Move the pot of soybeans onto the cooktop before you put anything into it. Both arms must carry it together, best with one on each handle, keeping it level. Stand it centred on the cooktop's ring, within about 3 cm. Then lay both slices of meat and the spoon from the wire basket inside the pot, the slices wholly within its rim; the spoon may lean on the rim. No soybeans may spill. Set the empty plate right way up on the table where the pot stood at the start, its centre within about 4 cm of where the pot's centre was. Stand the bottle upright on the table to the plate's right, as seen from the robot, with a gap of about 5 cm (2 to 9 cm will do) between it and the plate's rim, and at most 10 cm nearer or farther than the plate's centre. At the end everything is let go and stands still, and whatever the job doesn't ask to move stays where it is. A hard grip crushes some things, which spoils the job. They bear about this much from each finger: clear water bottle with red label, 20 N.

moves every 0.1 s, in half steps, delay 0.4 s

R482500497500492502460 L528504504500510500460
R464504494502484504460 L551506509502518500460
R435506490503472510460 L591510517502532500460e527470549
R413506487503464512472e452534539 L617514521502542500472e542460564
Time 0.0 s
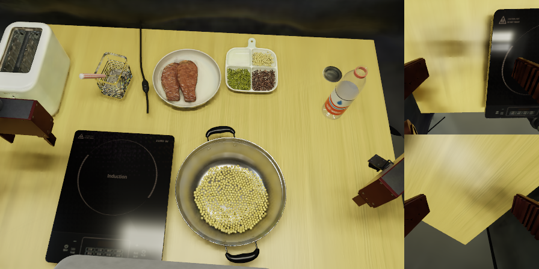C566 R599692299496600498580504560092e663666259 L399687326500600501600500493092e345671287

R401508480503460514487e440542543 L625512523504546500487
R396510472501458514500 L629514523504546500495
R398510466501458514500 L631514523504546500500
R400510460501458514500 L631514523502546500500e583470557
R403512453499458514500 L632514525502544500500e585466551
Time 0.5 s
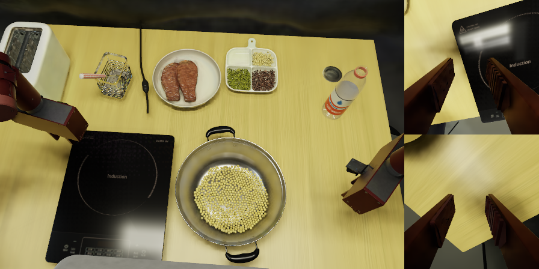C566 R584692297489599498565508576032e656671266 L422690329502600502594499467033e354667297

R405514449497460512500e429538526 L630514525504544500500
R409514443497462512500e425540522 L631514523504546498500
R410514439497462512500 L632514525502546498500
R414516435495464510500 L632514525502544498500
R418516432495464510500 L632514525502544498500
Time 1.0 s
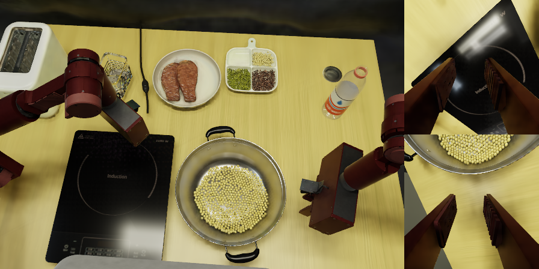C566 R558695288478597492530514594029e641678275 L457694334504600503571499430031e378662311

R429514440494468508500 L625514523502542498500
R439512447496474506500e436528504 L617514521502540500500
R456510460496480504500e450524497 L585510517502530500500
R468508470496486504500 L559506513500520500500
R483504483498494502500 L527502511500510500500
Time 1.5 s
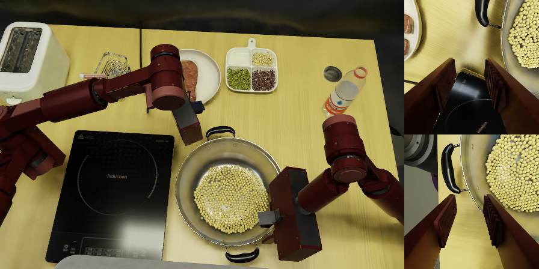C566 R535698273473594480495519598029e623687280 L493698340508600502535499407030e405655318

R496502492 L502500506
L494502506
L494502506
L494500504
L494500504
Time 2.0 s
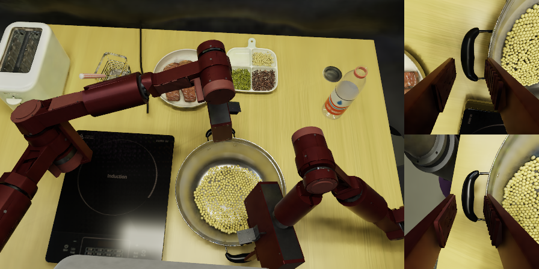C566 R526700265473593474482521596029e613691280 L511700342509600501515499401030e421649318

L496502504
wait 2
R502510496 L500508506
R505520490 L503518510
R501530488 L502530508
R495538488 L502538506
R493532490 L502532502
R494522492 L502524500e494496502
R496516494e495514482 L502516500e492490504
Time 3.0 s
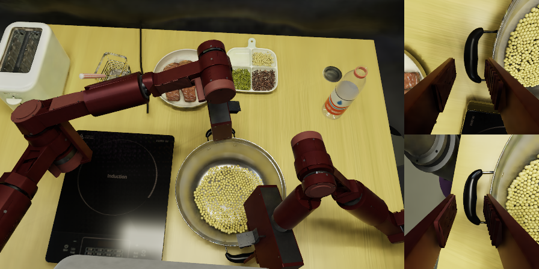C566 R526703264473593474482521596029e614692278 L511702344509600501515500401030e421650318

R498512496e495514482 L500512502
R498508496 L500506502
hold
hold
hold
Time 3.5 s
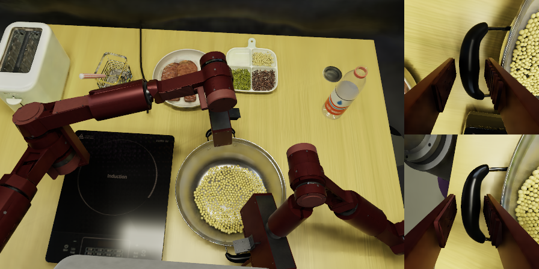C566 R525710261473593474482522596029e616695274 L512709344509600500515499401030e421651317

R500500500500500500471 L500502500500498500470
R500500500500500500471 L500500500500498500470
R500500500500500500480 L500500500500498500481
R500500500500500500480 L500500500500498500481
R500500500500500500480 L500500500500500500481
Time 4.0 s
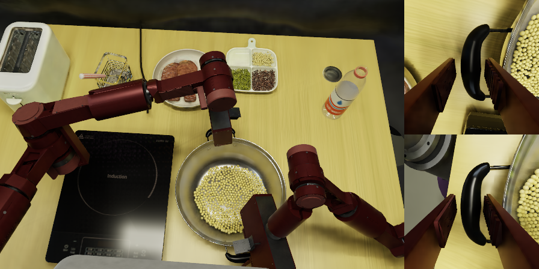C566 R525710261473593474482521596025e616696273 L512709344509600500515499401025e421651317

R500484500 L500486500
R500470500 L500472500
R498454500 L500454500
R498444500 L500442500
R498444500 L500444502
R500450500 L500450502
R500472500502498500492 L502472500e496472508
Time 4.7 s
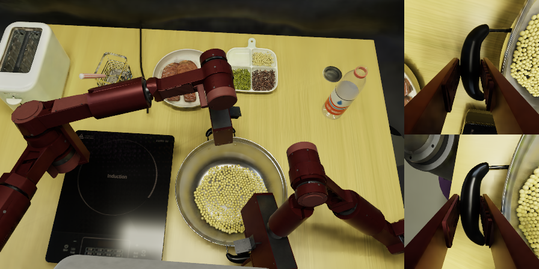C566 R525707261474593474482522596021e614695275 L512706343509600500515499401021e421649318

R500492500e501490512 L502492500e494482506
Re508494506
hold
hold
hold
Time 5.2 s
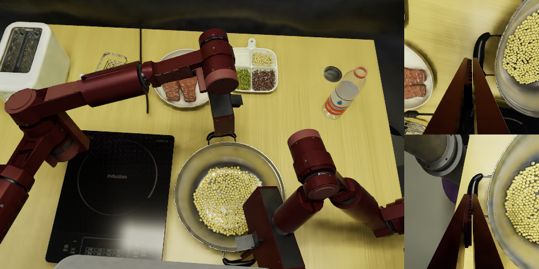C566 R525695261473593474481521596000e606691282 L512695344509600501516499401000e421643320

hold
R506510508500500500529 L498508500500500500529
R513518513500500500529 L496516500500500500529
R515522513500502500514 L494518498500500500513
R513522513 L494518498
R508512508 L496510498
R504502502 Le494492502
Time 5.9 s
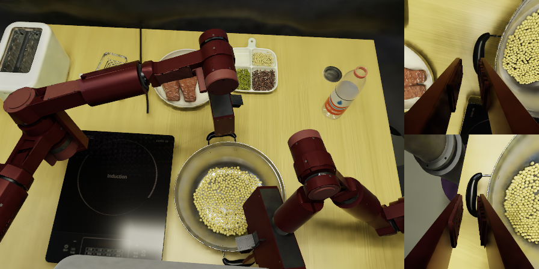C566 R525696262473593475481521596022e608691282 L512695344509600501516500401023e421642320

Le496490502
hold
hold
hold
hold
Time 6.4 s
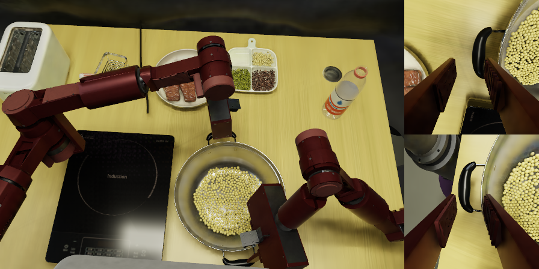C566 R528699264473593475482520596029e613691279 L511699344508600501515499401029e419644320

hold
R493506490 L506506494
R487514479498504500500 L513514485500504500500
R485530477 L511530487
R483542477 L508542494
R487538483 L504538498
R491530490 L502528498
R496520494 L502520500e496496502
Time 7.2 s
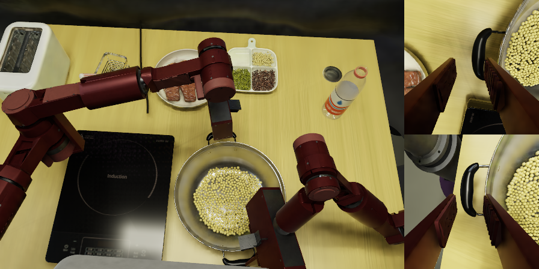C566 R526702262472593475484521596029e613693278 L512700343509600501515500401029e419644320

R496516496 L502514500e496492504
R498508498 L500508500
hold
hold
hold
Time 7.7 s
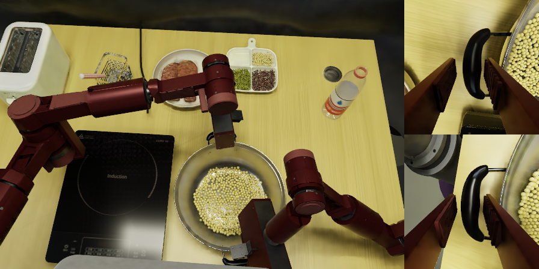C566 R523709259472593475484521596029e614696273 L514709341509600500514499401029e420647319

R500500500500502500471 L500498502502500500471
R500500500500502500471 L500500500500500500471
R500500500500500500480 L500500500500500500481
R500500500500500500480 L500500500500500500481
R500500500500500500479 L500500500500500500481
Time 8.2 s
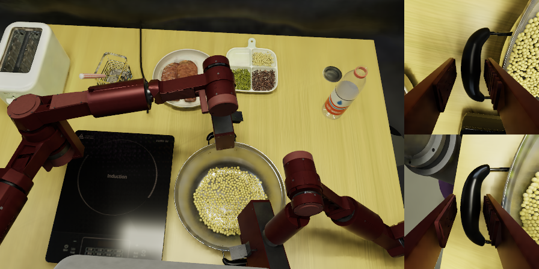C566 R523710258472593475484521596025e614696273 L514709341509600500514499401025e420646319

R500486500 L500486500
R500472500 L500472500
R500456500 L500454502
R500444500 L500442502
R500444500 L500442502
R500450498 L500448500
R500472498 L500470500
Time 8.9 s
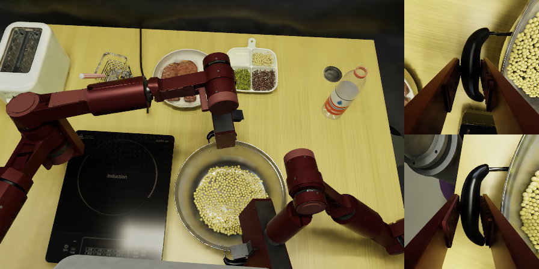C566 R523707259472593474484522596021e612695275 L514706341509600500514499401021e420644319

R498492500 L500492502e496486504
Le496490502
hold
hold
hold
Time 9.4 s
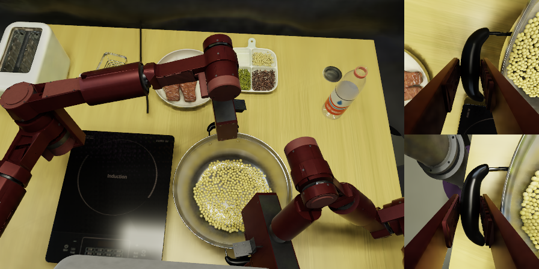C566 R524696258472593475485522596021e605692282 L514695341509600500514499401021e421639321

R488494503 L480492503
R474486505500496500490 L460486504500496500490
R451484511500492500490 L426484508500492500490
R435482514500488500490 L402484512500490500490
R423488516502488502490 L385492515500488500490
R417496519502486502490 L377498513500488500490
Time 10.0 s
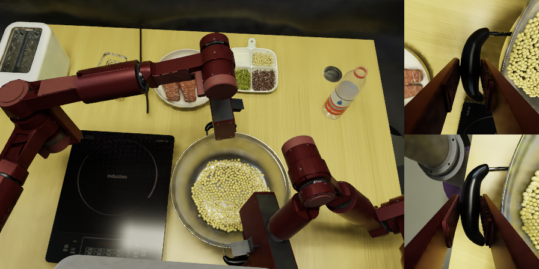C566 R522695259472593474484522596021e602691283 L511694341509600500515499401021e417638321

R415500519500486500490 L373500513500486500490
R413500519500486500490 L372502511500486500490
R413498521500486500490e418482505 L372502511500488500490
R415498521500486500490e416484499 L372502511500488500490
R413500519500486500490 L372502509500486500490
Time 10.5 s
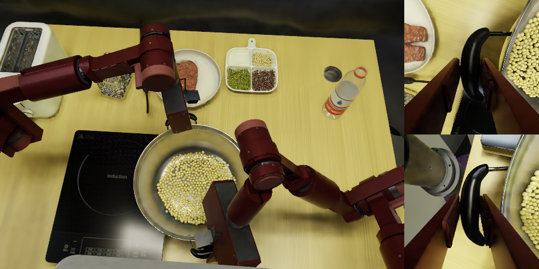C566 R503692263475593472474521594021e586686290 L484691344509600501525499403021e393641322

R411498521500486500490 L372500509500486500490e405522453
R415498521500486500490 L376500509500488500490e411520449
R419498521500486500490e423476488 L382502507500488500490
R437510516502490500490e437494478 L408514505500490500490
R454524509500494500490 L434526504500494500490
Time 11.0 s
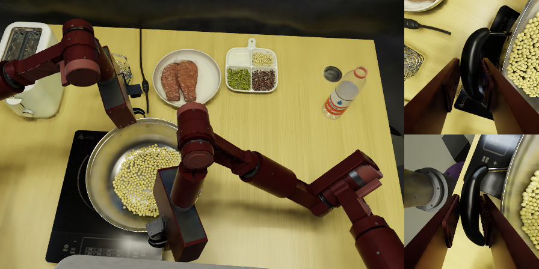C566 R480692269478592469462522590021e567680293 L451691347508600502537499407021e366645314

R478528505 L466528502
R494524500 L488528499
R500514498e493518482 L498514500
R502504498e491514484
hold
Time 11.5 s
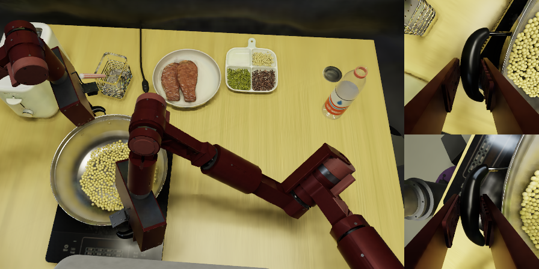C566 R464695274482593467454521586021e553675291 L427694349508600503546499411021e348649303

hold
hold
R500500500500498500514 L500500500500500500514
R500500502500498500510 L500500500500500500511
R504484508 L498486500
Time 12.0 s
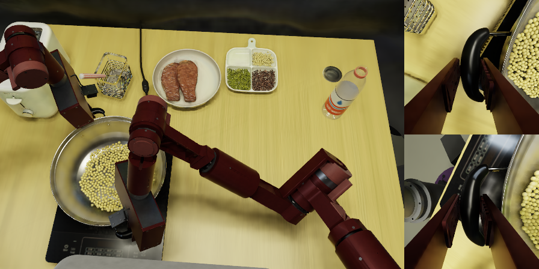C566 R463697274481592467455521586021e552677289 L427696349509600504545499411021e347650301

R507466512e486490501 L498474498
R516442527500506500500e488480509 L498454498
R524426539500510498500 L500440498
R554450565500538494500 L531454518504482498500
R581478588500566492500 L562476537510466493500
R594498599497576490500 L583510543512462493500
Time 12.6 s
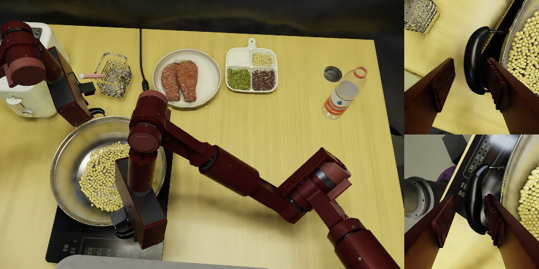C566 R465693275482593467454522586031e552676290 L426693349508600504545500411033e348648302

R596504599495578490500 L589534547512458493500
R596506599494580492500 L591540549514456493500
R598506599494580492500e587514507 L591540549514458495500
R598506601492580494500e585510507 L593542547514458497500
R598504601490580495500 L593542547514456497500e598526525
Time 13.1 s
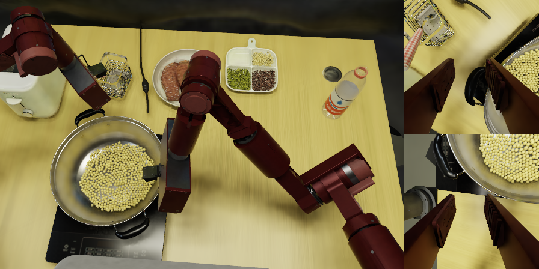C566 R482684295474594476502525597031e563676294 L438686357510599513567503425033e356646309

R598506599490580497500 L593540547514456499500e605522522
R596506597490580499500 L593540547514456501500
R598506599488580501500 L593540547514456501500
R598504599490580503500 L593540547514456501500
R598504599490580503500 L582534541512462503500
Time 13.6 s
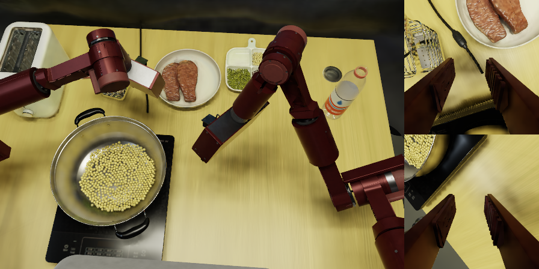C566 R508685321467594491569530566031e583680294 L461697371504596529592508461032e378651316

R598506599490580505500 L574530536510466503500
R591504591492576506500 L555522525508476504500
R585504585492572506500e536496498 L541514516506484504500
R566504564494554506500e526494501 L521506509502490500500
R547504545498536504500 L508502502
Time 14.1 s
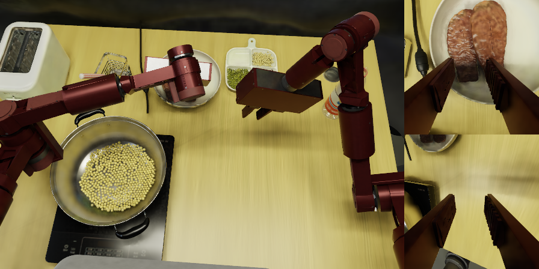C566 R533686347466594508594535496031e596682293 L483709383488591539599513501032e408652319

R521500523500518502500
R506500506
hold
hold
hold
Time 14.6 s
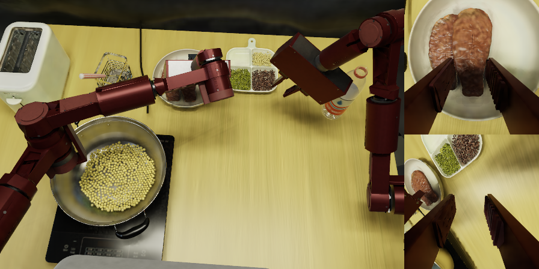C566 R550687364468593521578538450031e603682292 L491711386482590540598514512032e422650317

L499502518500500500540
L498502538500500500540
L495516554500500500526
L494532562500502500507
L491538547
L493538526
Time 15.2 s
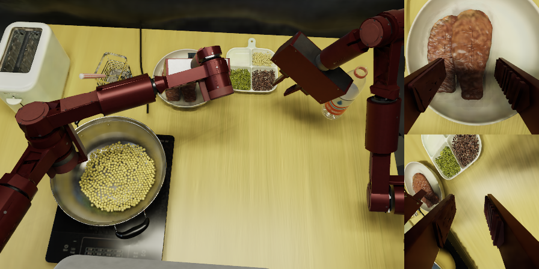C566 R551687364468593521577538449031e603682292 L490712389482590540598514512063e423650317

L495530512
L496520506
L498510504e500490504
Le498488504
hold
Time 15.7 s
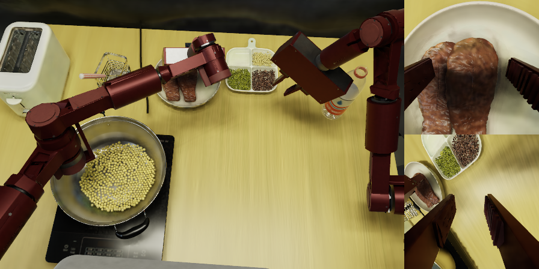C566 R551687364468593521577538449031e603682292 L488718401483590541598513512078e428649316

hold
hold
L500500500502500500495
L500500500502500500495
L500500500500500500491
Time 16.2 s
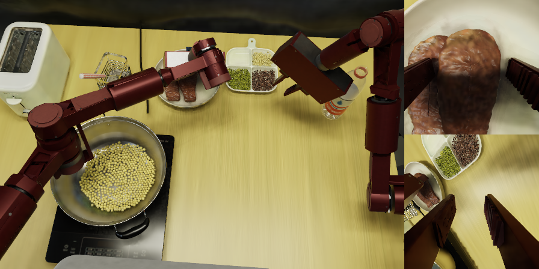C566 R551687364468593521577538449031e603682292 L488722400483590540598514511078e428649316

L502500500500500500491
L500500500500500500491
L500500500500500500491
L500500500500500500491
L500500500500500500491
L500500500500500500495
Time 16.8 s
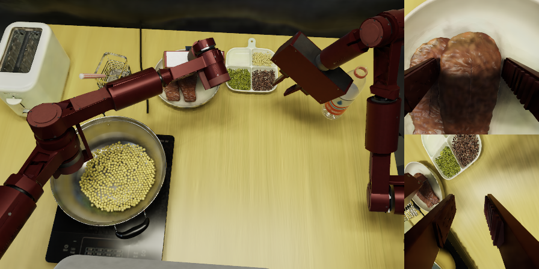C566 R551687364468593521577538449031e603682292 L488721401483590541598514512068e428649316

L500500500500500500495
L500478500500500500495
L500458500500500500506
L500440502
L500434500
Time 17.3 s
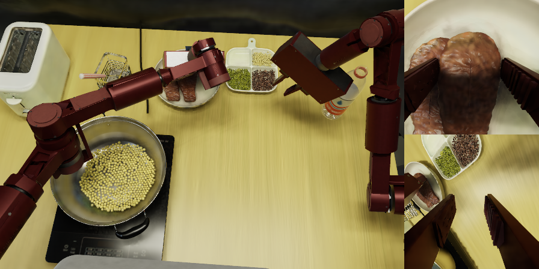C566 R551687364468593521577538449031e603682292 L488721401483590541598514512065e428649316

L500458500
L500488502
hold
hold
hold
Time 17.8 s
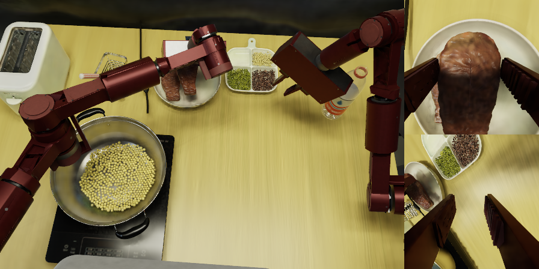C566 R551687364468593521577538449031e603682292 L488709401483590541598514511065e425644318

hold
L489482483500520498500
L478464467500542496500
L455442448500566494500
L444428431498584492500
L439430419495588490500
L441436411495586490500
L442446401494580492500
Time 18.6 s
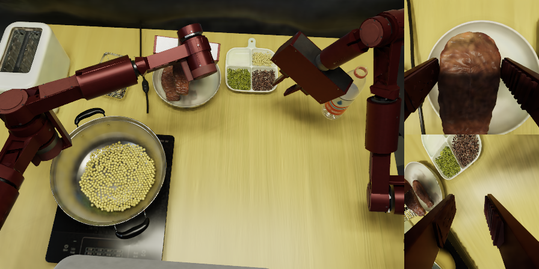C566 R551687364468593521577538449031e603682292 L486703395495590543599512487065e410644320

L446456395494576494500
L450468389494574494500
L452478387492568496500
L455488384492562498500
L459494382492560498500e460524468
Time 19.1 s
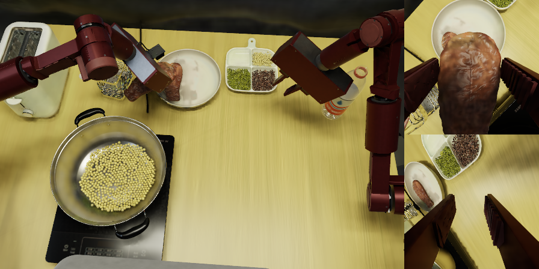C566 R551687364468593521577538449031e603682292 L472686371532591527558504419065e370646315

L459500380494556498500e466528468
L463506378494552500500
L463508378494552502500
L463506380494552500500
L463514382494550500500
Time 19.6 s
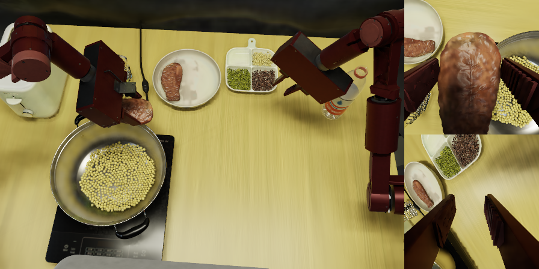C566 R551687364468593521577538449031e603682292 L460682340542591497499498400065e353649306

L463524384494550502500e497538478
L473562419496534502500e500556468
L487596455496518502500
L495590478498508502500
L498568492
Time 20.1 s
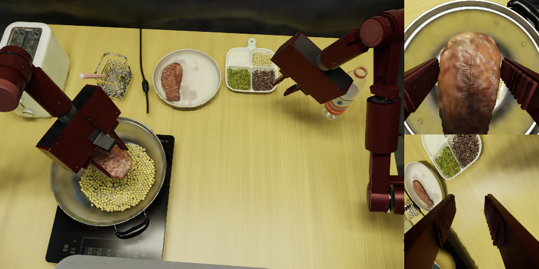C566 R551687364468593521577538449031e603682292 L450685308534590474452493412065e347654300

L498544498
L500528500e505528484
L500514500e507522490
L502504498
hold
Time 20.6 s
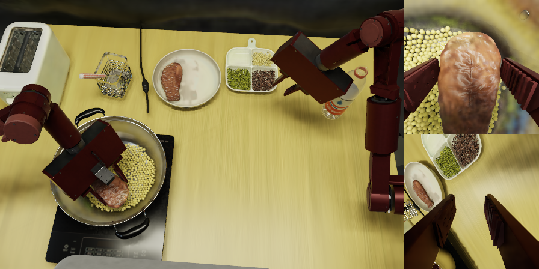C566 R551687364468593521577538449031e603682292 L447703299529590468441491420065e346665292

hold
L500500500500500500514
L500498500500500500512
L498478500
L496458502
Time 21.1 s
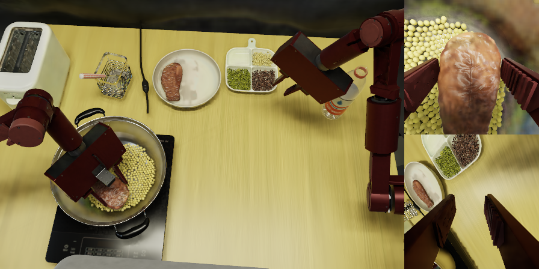C566 R551687364468593521577538449031e603682292 L447707299529590468442490419065e346667290

L497424510500498500500e515486525
L497398516500496500500e522476537
L513406555504470500500
L525424591506444502500
L536460614508428504500
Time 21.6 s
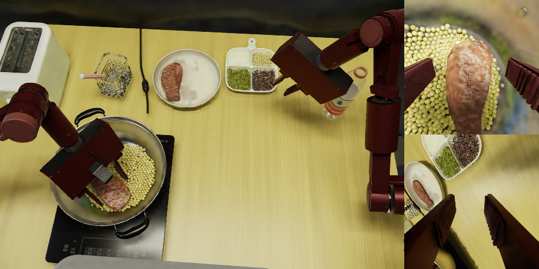C566 R551687364468593521577538449031e603682292 L446700300529590468442490419077e347665292

L545488628510420505500
L545506628508418506500e544500528
L545514626506418508500e556504533
L547526624504420508500
L545534622504422508500
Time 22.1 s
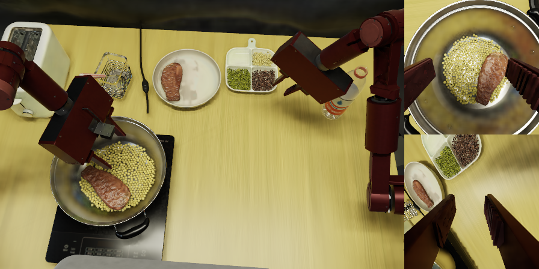C566 R551687364468593521577538449031e603682292 L452682321537592487484493402077e352658301

L543544618503424510500
L543550616501426510500
L542556614501426510500
L542558610500428508500
L540558602498434508500
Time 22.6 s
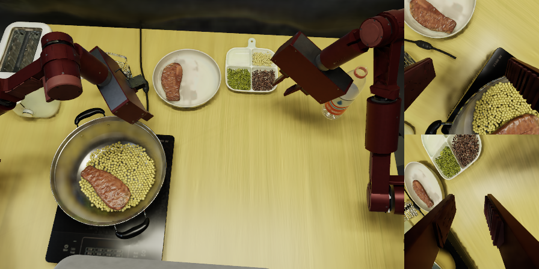C566 R551687364468593521577538449031e603682292 L463689354527595518558498419077e368657310

L537556594496438508500
L530540568496454504500
L523528547498468502500
L511514523500484502500
L504502506
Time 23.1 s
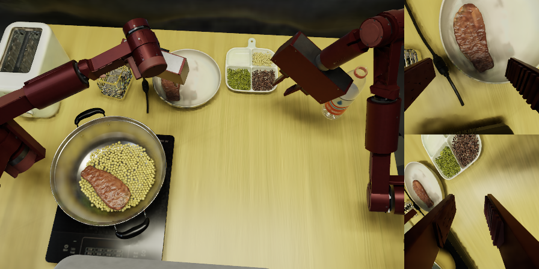C566 R551687364468593521577538449031e603682292 L473705383503596527596505474077e394654318

hold
hold
hold
L499520512
L499540524
